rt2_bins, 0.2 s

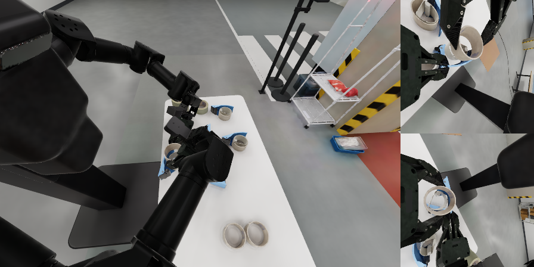R 308 4 170, -57 29 -76, 45 89 0, 82. L 299 69 111, -44 -53 -72, -77 64 0, 2. Camera 403 -301 717, 5 60 -80, 100 -7 0

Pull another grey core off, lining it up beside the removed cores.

0 139 105 128 127 127 85 144 129 127 128 128 127 129 255
